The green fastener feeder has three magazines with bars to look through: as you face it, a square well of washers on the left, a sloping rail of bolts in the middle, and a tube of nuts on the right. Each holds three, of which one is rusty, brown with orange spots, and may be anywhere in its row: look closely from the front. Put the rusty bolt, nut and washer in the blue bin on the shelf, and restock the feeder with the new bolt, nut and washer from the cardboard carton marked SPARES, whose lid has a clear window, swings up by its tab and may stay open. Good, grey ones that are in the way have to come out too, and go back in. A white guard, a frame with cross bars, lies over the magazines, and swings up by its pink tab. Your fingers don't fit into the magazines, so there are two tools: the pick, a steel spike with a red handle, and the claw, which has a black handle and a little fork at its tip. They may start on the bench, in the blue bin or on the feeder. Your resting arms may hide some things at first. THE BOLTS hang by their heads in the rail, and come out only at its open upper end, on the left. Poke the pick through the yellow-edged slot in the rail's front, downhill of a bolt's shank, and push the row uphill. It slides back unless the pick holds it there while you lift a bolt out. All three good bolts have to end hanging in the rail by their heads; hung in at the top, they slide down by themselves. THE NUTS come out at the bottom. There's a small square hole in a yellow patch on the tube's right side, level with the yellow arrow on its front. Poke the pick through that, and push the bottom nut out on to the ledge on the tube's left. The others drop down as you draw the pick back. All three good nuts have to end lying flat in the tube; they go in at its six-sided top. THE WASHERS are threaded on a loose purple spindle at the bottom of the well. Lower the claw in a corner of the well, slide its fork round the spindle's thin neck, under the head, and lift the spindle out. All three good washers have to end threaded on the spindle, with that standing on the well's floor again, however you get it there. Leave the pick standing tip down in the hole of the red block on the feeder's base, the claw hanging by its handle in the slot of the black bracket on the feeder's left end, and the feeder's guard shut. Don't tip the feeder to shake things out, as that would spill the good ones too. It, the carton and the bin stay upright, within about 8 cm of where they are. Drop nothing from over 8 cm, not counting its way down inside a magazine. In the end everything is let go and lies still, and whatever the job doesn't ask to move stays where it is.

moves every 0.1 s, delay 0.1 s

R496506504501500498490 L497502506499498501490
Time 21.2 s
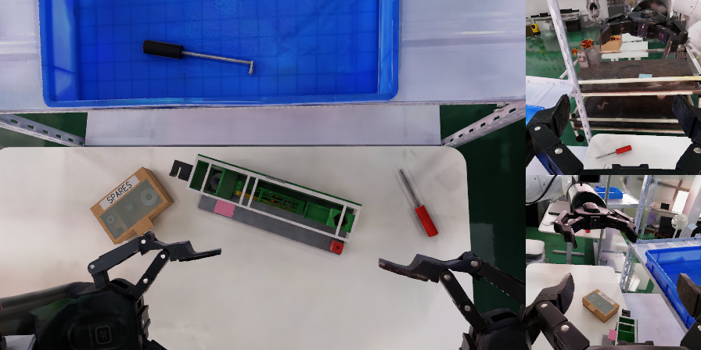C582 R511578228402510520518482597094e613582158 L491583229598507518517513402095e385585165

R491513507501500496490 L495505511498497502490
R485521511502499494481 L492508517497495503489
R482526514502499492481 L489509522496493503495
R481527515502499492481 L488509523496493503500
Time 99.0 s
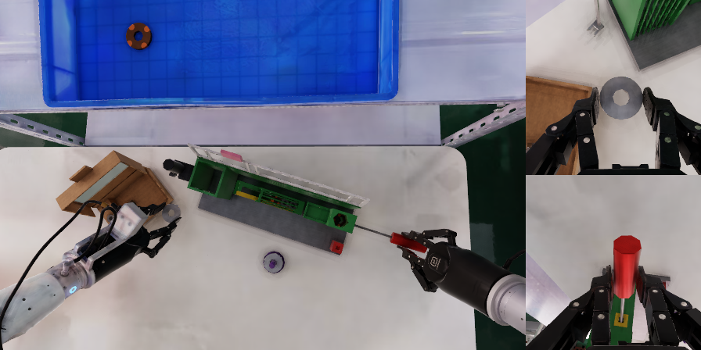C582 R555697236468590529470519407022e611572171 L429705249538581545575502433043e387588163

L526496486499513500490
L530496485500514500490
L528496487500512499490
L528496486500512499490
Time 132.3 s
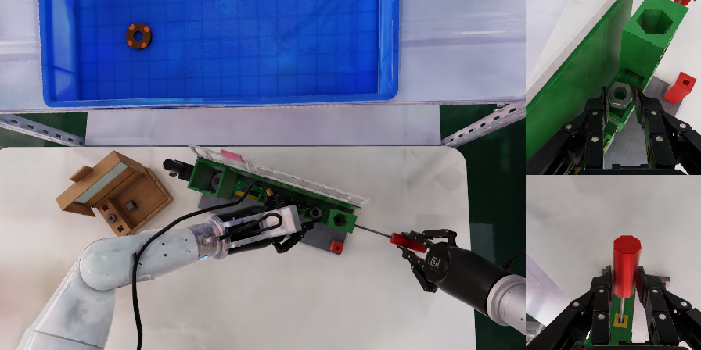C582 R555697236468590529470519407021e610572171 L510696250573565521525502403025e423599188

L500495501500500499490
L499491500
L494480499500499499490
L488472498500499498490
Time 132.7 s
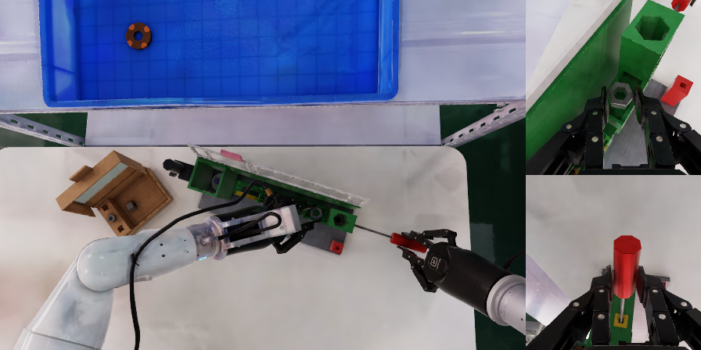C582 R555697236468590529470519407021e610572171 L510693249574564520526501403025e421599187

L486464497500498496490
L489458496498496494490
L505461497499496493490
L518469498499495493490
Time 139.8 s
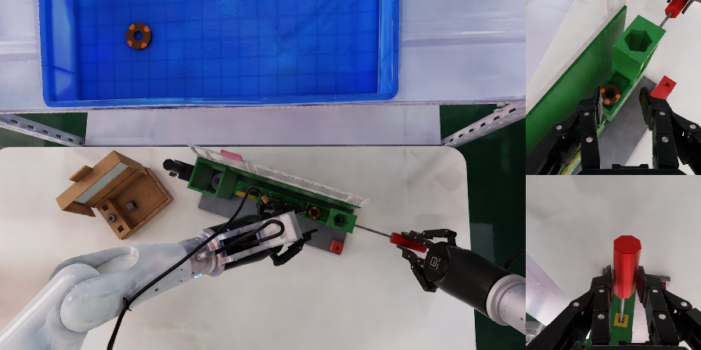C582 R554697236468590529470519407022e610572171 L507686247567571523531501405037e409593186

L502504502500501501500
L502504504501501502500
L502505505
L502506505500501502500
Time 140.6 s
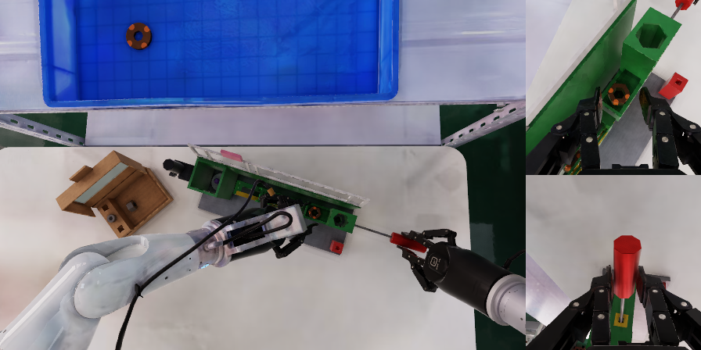C582 R554697236468590529470519407022e610572171 L508689249565573522530502405037e414593189

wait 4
L502508502
L505516504500499500500
L507517502
L507514500
L504507500
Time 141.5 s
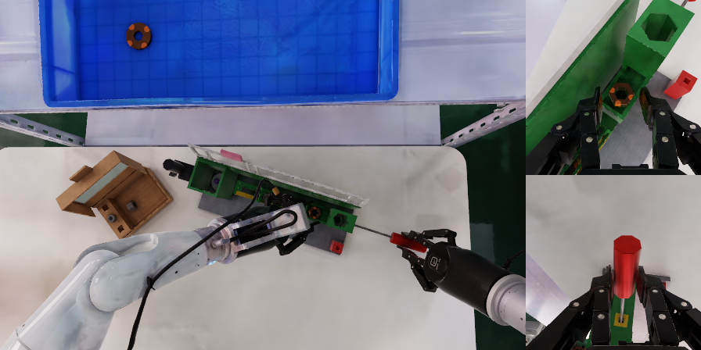C582 R554697236468590529470519407022e610572171 L509695250565573522530503405037e417595189

L502502500
L501500501500499499463
L501500501500499499463
L500500500500499500474
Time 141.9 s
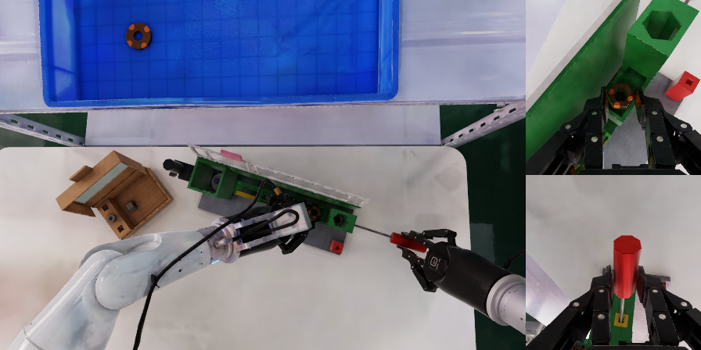C582 R554697236468590529470519407022e610572171 L510696250565573523531502405026e418596189

L500500500500500500475
L500500499500500500475
hold
R505500499
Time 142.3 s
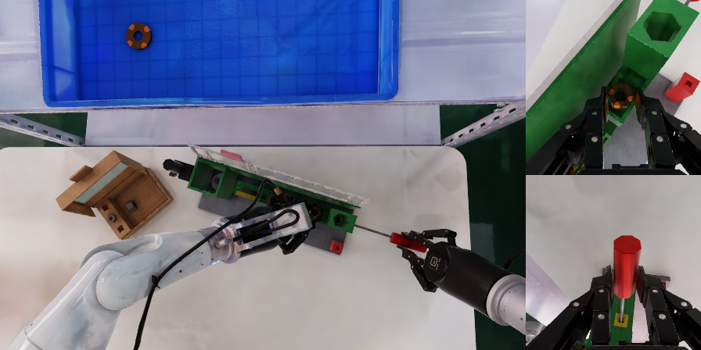C582 R554697236468590529470519407022e611572171 L510696250565573523531502405026e418596189

R510500497
R516500489498501501490
R519500481497501502490
R507500473494503504490 L498496500
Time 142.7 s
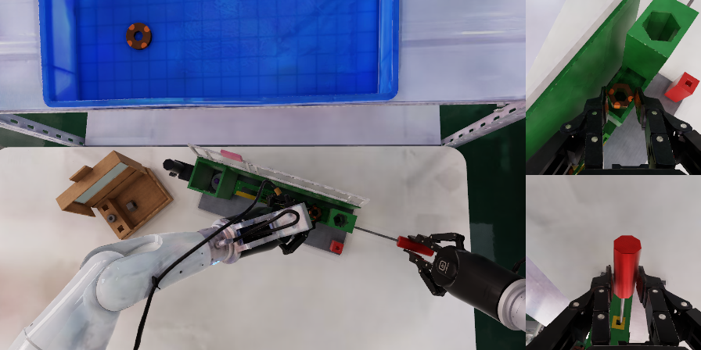C582 R560697232467590527470517406022e613571168 L510696250565573523531502405026e418596189

R493499467492505506490 L498491500
R488498476494503505490 L498492501
R481498486495504505490 L494485502501500499490
R469496492495506507490 L489478501500499498490
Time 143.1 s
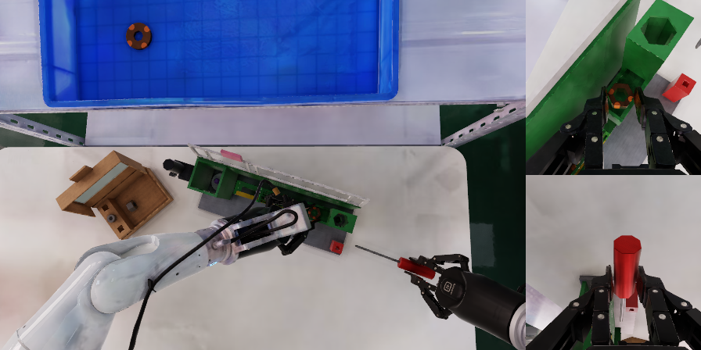C582 R557696223462590522464508407022e615571164 L509693250565572523531502405026e416595189

R462495491495505508490 L486474502
R462496495496506508490 L484471506500498498490
R461496501497507509490 L482468507500497498490
R460496502497507509490 L479468508499496497490
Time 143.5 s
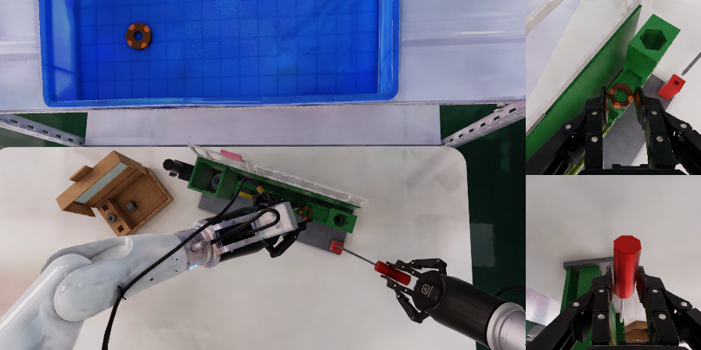C582 R544695221455587520456497410022e613573165 L504683250566571524534500406026e409591188

R474497502497505506490 L486478506
R475497504498505506490 L486478508501498499490
R471497506498508507490 L486472508501497498490
R465497506497510508490 L482465512501496498490
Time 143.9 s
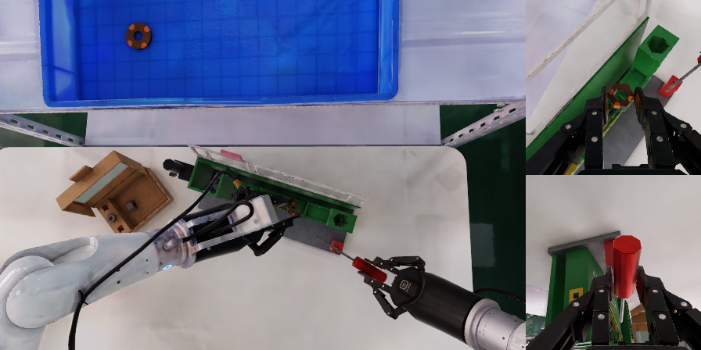C582 R531694223447582522446488417021e611577166 L498672253568569526538498407026e402585186

R477498504498506505490 L487478508501497499490
R480499503499505505490e496513496 L488478510501497498490
R475499506499508507490e495516494 L486473511501496498490
R468499507499509509490 L482466516502495498490
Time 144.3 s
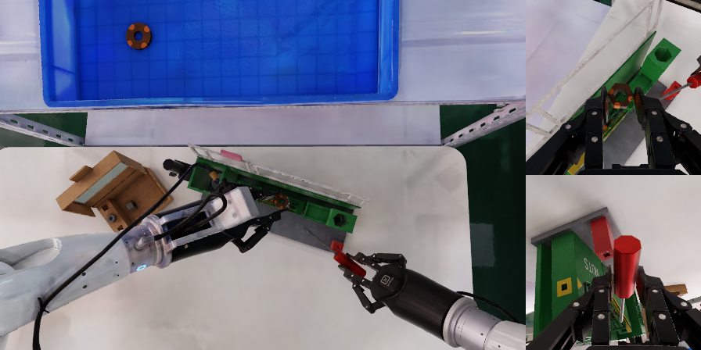C582 R523693225444579526439482422021e609581166 L493664256568568529542498409026e398582185

R479498505500506506490 L489477511502498499490
R482499504500507505490 L489478511501497499490
R479500506501509506490 L487473513501496498490
R474502504501509508490 L484466518502495498490
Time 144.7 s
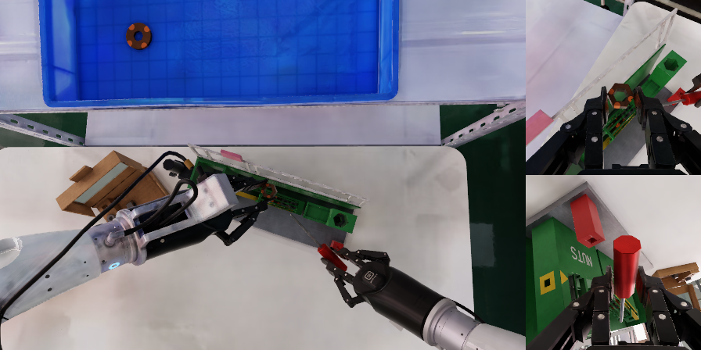C582 R514693228440573533432476430021e607586165 L488655260567566533546498411026e394577184

R482501502501505505490 L490477512501496498490
R485500504501506505490 L490477511502497499490
R483500506503509506490 L488473513502496498490
R478501503503510508490 L484466518503495498490
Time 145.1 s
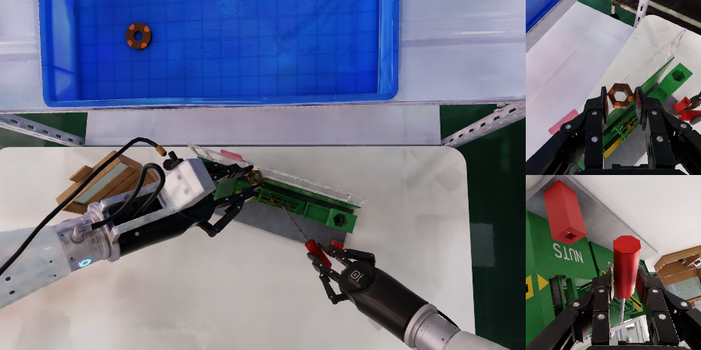C582 R507694231439567542426471439021e605592161 L483643266567563539552498414026e391573183

R484500500502506505490e493518487 L490477511501496499490
R487500500501506506490 L490477511502497499490
R486499500500510508490 L488473513502496498490
R483502494500510508490e487524474 L484467518502494498490
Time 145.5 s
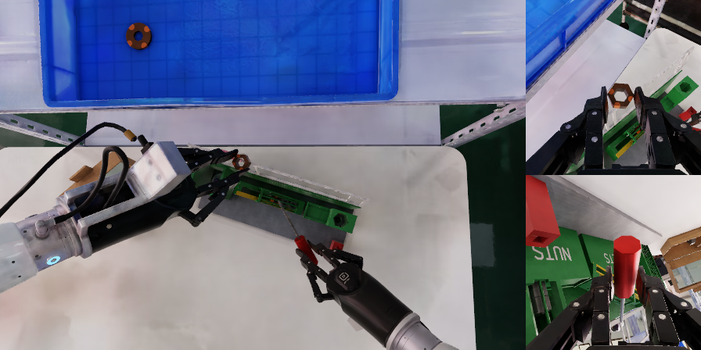C582 R502694231438561550423467445021e602599155 L479635270566562543556498417026e389570182

R487500496501506505490e491514486 L489477513502496499490
R490499496500505505490 L489478514503497499490
R490500492498508507490 L487475517502495498490
R486501486497509509490 L484468523503493497490
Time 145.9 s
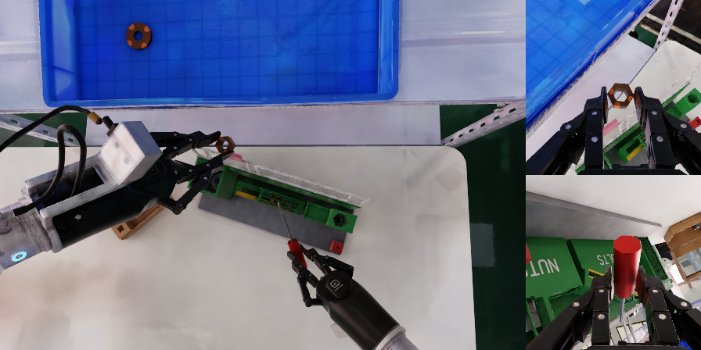C582 R497695229439556556421459454021e598606147 L474626276564559548561499421026e388566181

R490500492499505506490 L490478515502496499490
R491499492499504505490 L489483518502496499490
R490499488497506507490 L486483524503494499490
R486501481494507510490 L485480530503492498490
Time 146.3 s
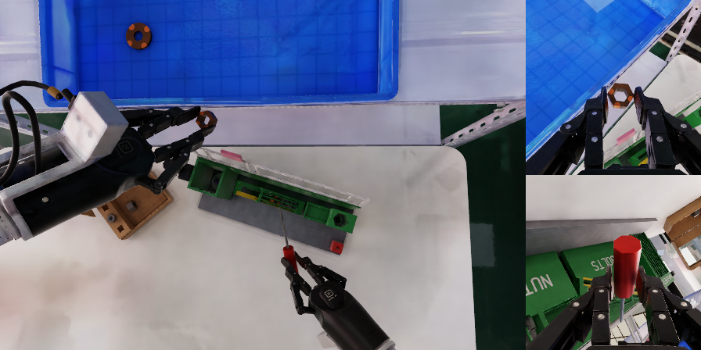C582 R494695225440552560421450464022e594610141 L469618284562557555566499425026e388564182

R488501483494506509490 L485484532503492498490
R489501485494506509490 L485490535503492499490
R488501485493506509490 L485495535503492499490
R488502486493505509490 L487499534502492499490
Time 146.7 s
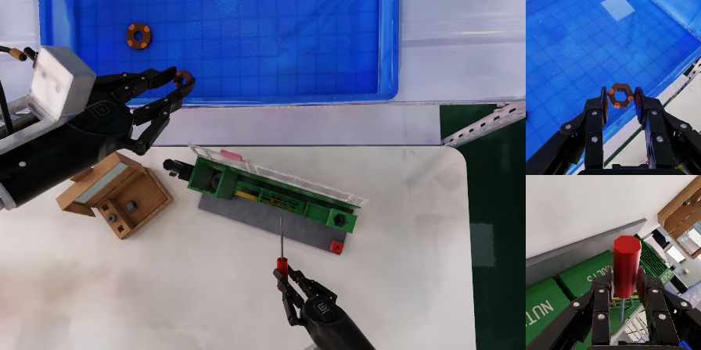C582 R490696219439550561426437478021e592612138 L463614297556553563575501434026e390563185

R489502490492506509490 L486504534502491500490
R490503491493505508490 L487507534502491500490
R492501494496503506490 L494504521501495500490
R493502497496503506490 L496511519500496500490
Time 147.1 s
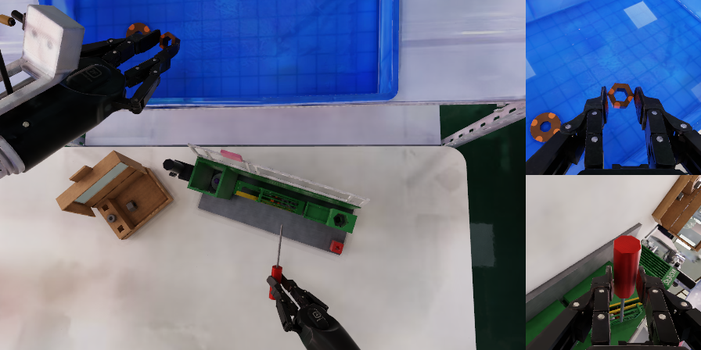C582 R486698214438549561433426491021e589614137 L457615310548552571582502443026e394564188

R492502501493505508490 L495514524501495500490
R491502501493505508490 L495516525501495500490
R494501504494505507490 L501518518
R495501506496504506490 L505516513
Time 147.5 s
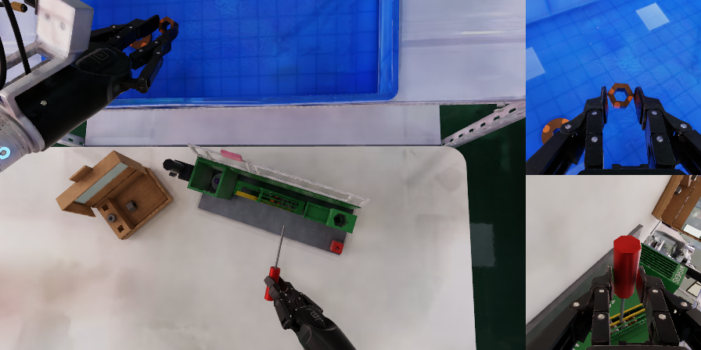C582 R484700214437549561441419504021e587615138 L455621319543551574585504448026e399566192

R496499507497503505490 L507514510500499498490
R495499505497502503490 L506511509
R496499505498502503490 L504509507
R496498504498502503490 L504506505
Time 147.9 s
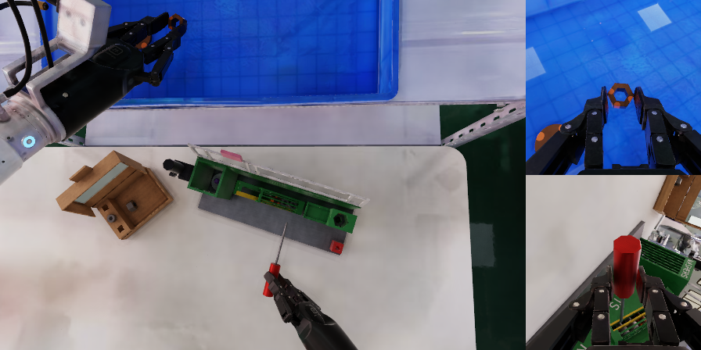C582 R484701216437548561446416511021e586615140 L456626323543551575586503449026e403569195

R497498503499501502490 L504505504
R496498504499501503490 L504505504
R497499505499501502490 L504505504
R496498504499501502490 L504505504
